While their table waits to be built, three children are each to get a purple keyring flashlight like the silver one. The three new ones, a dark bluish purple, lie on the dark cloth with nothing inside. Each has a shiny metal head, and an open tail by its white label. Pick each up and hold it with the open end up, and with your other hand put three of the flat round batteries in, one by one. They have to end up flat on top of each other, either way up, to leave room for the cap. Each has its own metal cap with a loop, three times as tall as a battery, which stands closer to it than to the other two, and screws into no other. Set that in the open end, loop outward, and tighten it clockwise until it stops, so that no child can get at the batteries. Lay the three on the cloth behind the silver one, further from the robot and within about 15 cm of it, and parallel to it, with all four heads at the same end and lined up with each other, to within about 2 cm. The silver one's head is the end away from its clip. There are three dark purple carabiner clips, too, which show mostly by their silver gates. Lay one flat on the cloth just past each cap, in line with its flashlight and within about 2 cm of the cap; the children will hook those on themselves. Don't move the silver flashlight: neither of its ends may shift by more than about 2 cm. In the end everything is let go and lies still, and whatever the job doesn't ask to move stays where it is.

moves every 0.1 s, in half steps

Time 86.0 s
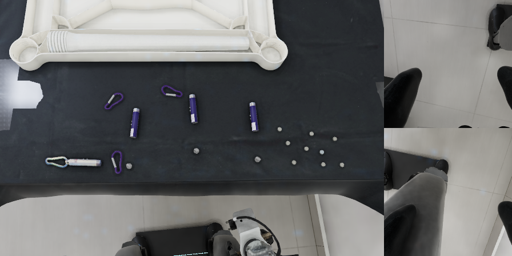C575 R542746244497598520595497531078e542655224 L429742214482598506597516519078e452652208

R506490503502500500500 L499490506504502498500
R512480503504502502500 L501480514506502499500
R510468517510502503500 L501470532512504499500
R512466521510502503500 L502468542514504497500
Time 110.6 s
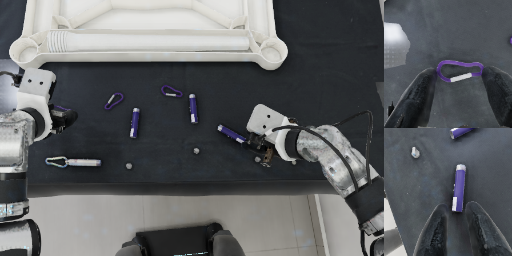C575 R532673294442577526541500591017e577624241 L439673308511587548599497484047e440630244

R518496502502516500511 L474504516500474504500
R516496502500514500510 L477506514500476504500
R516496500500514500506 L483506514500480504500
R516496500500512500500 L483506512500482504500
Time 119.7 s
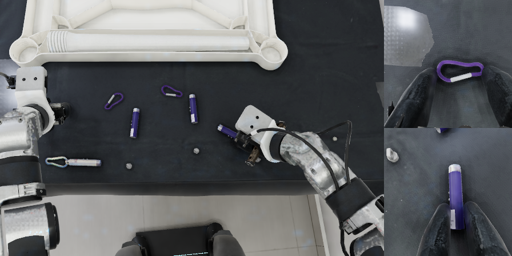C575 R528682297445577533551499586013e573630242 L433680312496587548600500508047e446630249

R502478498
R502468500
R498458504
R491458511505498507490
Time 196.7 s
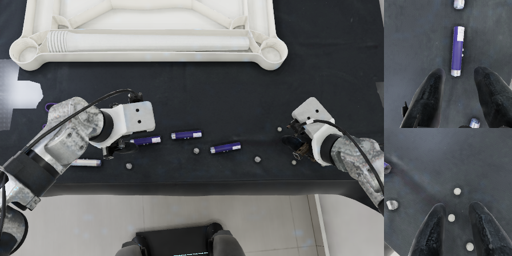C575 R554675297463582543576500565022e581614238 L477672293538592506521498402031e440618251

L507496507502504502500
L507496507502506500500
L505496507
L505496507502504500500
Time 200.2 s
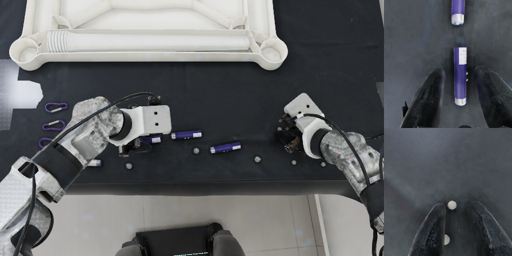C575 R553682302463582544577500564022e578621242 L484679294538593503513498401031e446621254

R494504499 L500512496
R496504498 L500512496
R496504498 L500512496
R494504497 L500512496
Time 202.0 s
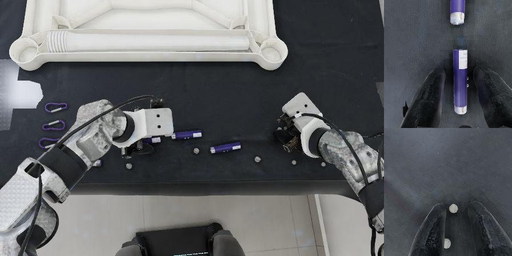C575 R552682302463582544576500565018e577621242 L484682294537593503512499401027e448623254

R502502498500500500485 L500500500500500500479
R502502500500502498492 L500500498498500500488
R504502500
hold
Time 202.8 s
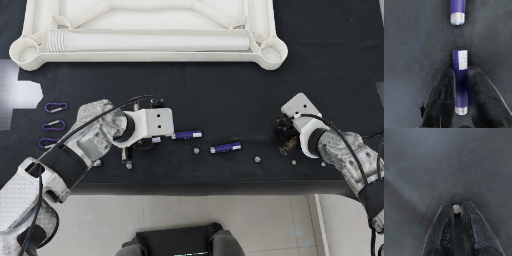C575 R551682302462581544576500565007e577621242 L484682294537593503512498401012e448623254

L500500500500500500489
L500500500500500500489
R502496498 L500494500
R502490498 L498488500
R504478498 L500478500
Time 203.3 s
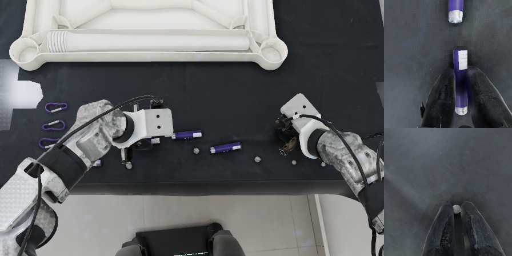C575 R552682301464582543576499565007e578621242 L484681294536593502513497401012e447622254

R506466503 L502466504
R503456508 L505458507
R498458516506500503500 L505466507
R496466518508500503500 L505478507
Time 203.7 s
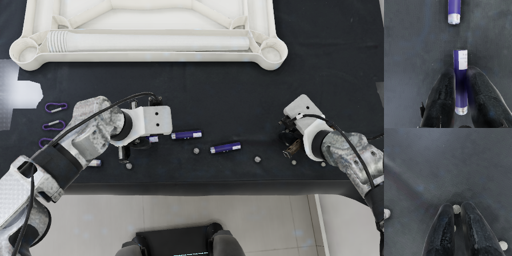C575 R552680299465585540576501565007e579618241 L483677293536593502512497401012e446620254

R498474520508500503500 L505486507
R498476520510500503500 L505488507
R500476520510500503500 L505488509
R500476522510502503500 L505488509
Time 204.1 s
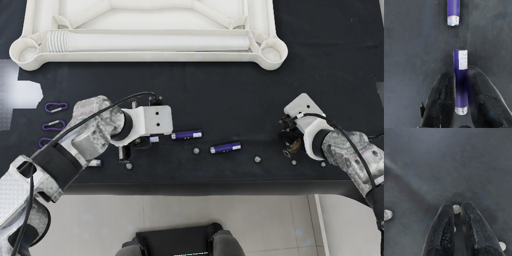C575 R552678300464584541576501565007e579618241 L484676294536593502512497401012e446620254

R500482518508502501500 L503492506
R501488512 L502496504
R501494506
R500496504
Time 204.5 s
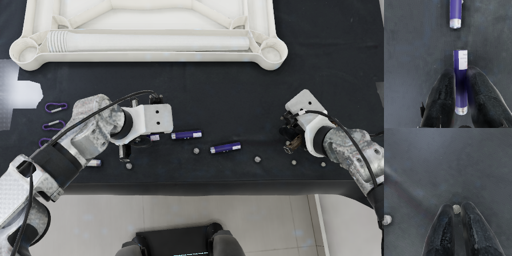C575 R552677301464583543576500565007e579617241 L484676294537593503512498401012e446620254

hold
hold
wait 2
L504488498503498492490
L510478497504494482490
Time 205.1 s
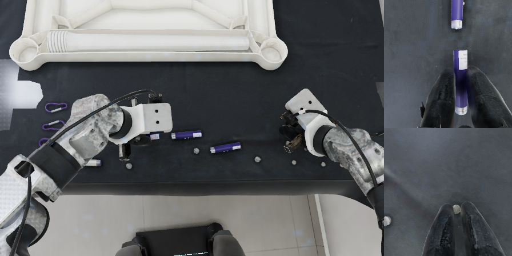C575 R552676301464582544576499565007e579617241 L484674294539592504513499401012e445620254

L515470493504492476490
L517474492502492478490
L519472494502492478490
L519470494504492478490
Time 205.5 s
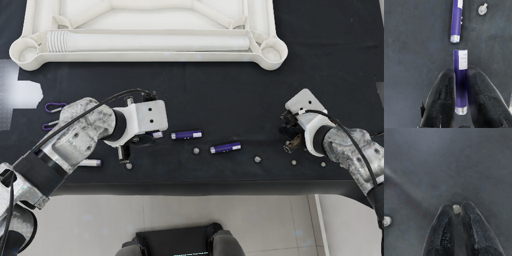C575 R552676301464582544576499565007e579617241 L486670294550586509518499402012e441620251

L519468492504492476490
L515472493504494478490
L519472494504492476490
L519472494504490474490
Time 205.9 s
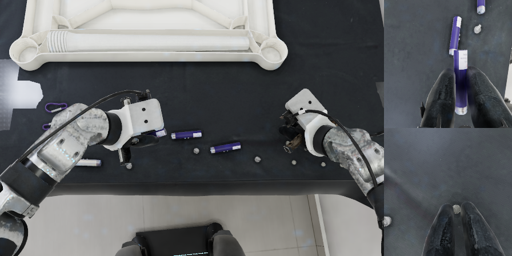C575 R552676301464582544576499565007e579617241 L489665293560579514523499403012e438621248

L521468492507490473490
L523466492509490469490
L525466492509488465490
L523470494509490471490
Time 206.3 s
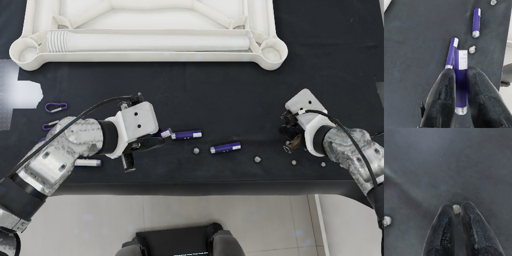C575 R552676301464582544576499565007e579617241 L492661292571567522530498405012e435624243

L524470496511490469490
L525472494513488465490
L527472491516486459490
L531468491518486458490
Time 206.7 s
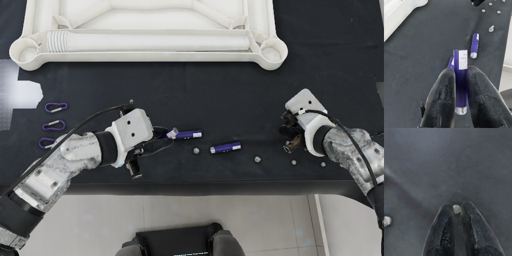C575 R552676301464582544576499565007e579617241 L495657291580550532538498408012e433629237

L531468493520486458490
L531470493520484458490
L529472493522484458490
L527472491524484460490
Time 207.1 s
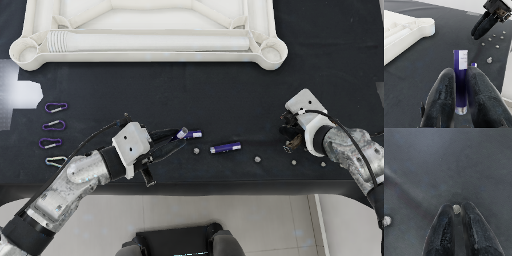C575 R552676301464582544576499565007e579617241 L500653290586524545547497412012e435636231

R492492495500496500500 L519480492521488472490
R485484491500492500500 L511488495514492483490
R479476488500490502500 L507496495509496491490
R477476488500490502500 L507500493505498490490
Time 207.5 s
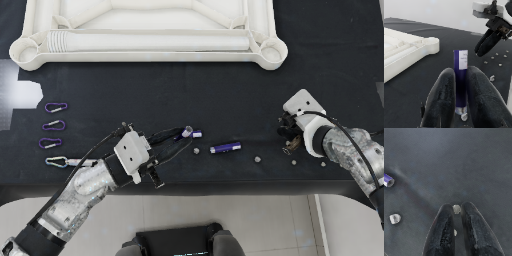C575 R550674300462582542574499568007e580615241 L502650290585510551552499414012e437641227

R475476488500490502500 L507502491505498490490
R475476486500488500500 L509502491505496490490
R475476486500488500500 L509502489505496492490
R477476486500490500500 L509502489505496492490
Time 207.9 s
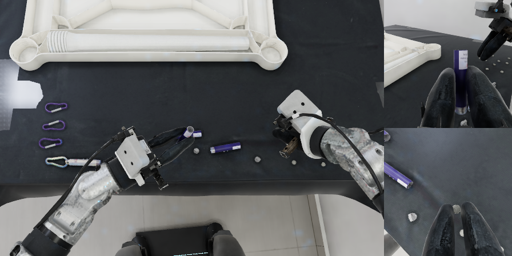C575 R546669298459582540569499572007e580613240 L503650290584504554554499416012e439643226

R483484490498494502500 L507504489503500494490
R483484492498494502500 L509504489503500494490
R481482490500492500500 L509504489503500492490
R477478486500490500500 L511504487503498490490
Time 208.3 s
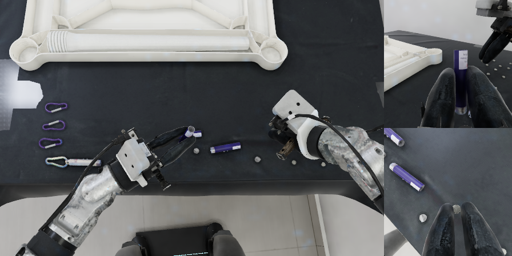C575 R543666296458582538566499575007e580611240 L504649290583499556556499417012e441644225

R477476486500488500500 L509504487505498490490
R477476488500490502500 L511504487505498492490
R477476488500490500500 L511504487505498492490
R477478486498490502500 L511504487505498492490
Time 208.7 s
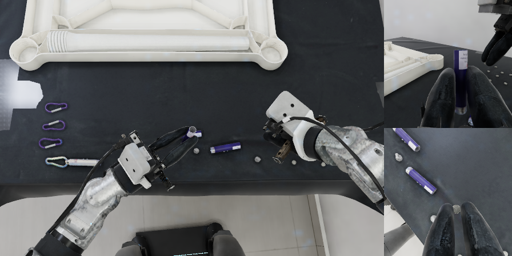C575 R539662294456582536561499579007e581609240 L504648290581492558558500419012e443646224

R477476486498488500500 L511504485505498490490
R485486489498492500500 L511506487503500494490
R485486489500492500500 L511506487503500494490
R483484488500492502500 L511506485503500494490
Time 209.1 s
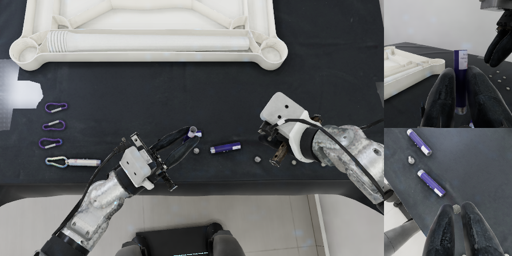C575 R536659292454582533557499582007e580608241 L505648290579487559560500420012e445647223

R479476488500490502500 L513504485503500492490
R477476488498490502500 L514506483503500492490
R477478486498490500500 L516506483505498490490e524516484
R477478484498490500500 L516506483505498490490e526516484
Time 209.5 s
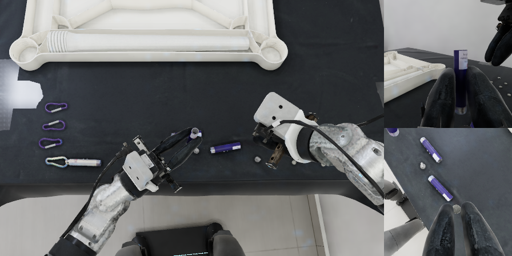C575 R533655291452582531553499585007e580606241 L506648289578482561561500421012e447649222

R477478484498490500500 L511506485505498492490
R477478486498490500500 L511504487505500492490
R487486491498494500500 L511504485503502494490
R485488489498492502500 L511504485503502494490
